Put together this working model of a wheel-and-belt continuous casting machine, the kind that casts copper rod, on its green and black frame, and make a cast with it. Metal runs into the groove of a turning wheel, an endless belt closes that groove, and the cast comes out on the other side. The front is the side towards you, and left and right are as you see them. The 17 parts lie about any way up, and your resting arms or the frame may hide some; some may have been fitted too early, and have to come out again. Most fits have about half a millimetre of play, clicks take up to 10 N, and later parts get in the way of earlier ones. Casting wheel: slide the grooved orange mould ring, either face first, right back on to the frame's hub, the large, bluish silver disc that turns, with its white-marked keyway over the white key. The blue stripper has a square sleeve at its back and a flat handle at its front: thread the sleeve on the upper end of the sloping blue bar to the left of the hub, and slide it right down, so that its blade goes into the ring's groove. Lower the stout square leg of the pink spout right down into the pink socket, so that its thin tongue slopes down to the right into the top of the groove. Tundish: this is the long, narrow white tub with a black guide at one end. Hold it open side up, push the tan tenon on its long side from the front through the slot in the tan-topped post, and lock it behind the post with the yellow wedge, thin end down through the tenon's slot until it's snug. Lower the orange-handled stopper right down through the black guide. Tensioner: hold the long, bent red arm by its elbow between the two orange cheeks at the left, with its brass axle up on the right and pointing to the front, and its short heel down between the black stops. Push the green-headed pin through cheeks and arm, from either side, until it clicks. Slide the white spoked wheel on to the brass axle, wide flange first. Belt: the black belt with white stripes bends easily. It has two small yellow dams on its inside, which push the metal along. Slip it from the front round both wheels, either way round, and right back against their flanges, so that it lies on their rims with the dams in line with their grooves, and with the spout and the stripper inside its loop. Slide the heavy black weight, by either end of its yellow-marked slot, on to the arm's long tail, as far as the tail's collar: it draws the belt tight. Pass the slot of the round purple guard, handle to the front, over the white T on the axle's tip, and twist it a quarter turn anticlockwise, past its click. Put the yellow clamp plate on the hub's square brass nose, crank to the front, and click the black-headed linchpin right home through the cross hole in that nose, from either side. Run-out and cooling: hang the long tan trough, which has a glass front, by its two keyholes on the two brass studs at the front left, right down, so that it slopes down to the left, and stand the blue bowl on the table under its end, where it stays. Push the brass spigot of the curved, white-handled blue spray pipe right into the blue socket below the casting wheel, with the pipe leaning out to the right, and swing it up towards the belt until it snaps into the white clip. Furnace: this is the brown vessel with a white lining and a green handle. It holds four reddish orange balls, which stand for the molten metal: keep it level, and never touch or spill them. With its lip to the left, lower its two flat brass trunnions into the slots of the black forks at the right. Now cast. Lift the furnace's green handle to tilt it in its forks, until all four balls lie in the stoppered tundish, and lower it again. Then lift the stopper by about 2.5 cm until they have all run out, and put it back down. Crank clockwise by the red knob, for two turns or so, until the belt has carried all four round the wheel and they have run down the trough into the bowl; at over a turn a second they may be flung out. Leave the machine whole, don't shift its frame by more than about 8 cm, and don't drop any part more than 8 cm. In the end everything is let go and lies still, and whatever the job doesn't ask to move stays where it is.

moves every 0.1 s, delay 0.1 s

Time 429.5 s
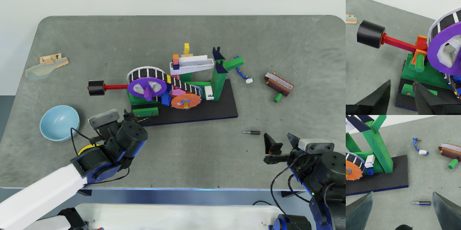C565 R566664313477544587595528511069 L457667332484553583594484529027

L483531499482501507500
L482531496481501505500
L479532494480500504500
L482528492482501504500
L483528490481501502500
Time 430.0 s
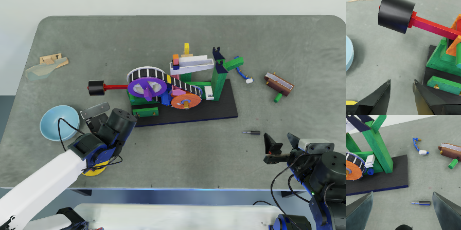C565 R566664313477544587595528511069 L446679333476570567592494540027

L480530488479500500500
L484525488482501501500
L485525485481501499500
L481527482479499497500
L487521484483500498500
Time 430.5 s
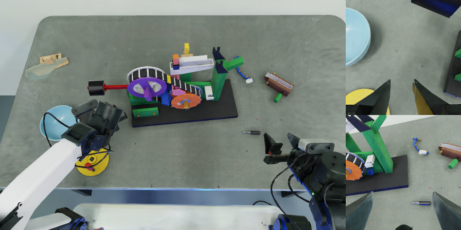C565 R566664313477544587595528511069 L435689330474584548587500549027

L489520481483500497500
L486522479481498494500
L482525473478496492500
L485524472478496490500
L488520471479495489500
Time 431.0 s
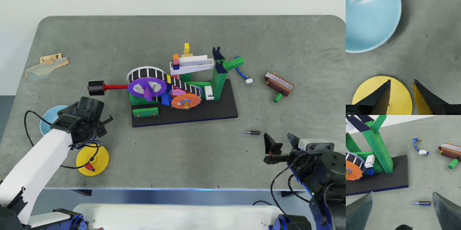C565 R566664313477544587595528511069 L426697324478594525580503560027

L490518470480495488500
L494515470481494487500
L496513470482494486500
L498510471484493484500
L500508471485493484500
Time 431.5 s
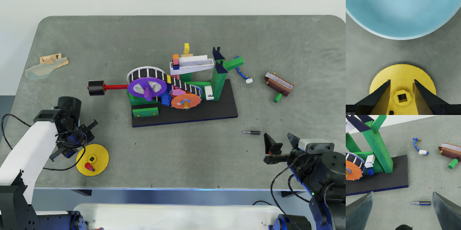C565 R566664313477544587595528511069 L419703315494600501568503574027

L503506472485493483500
L504504473486493482500
L506501475488492482500
L507499476489491481500
L509497478490491481500
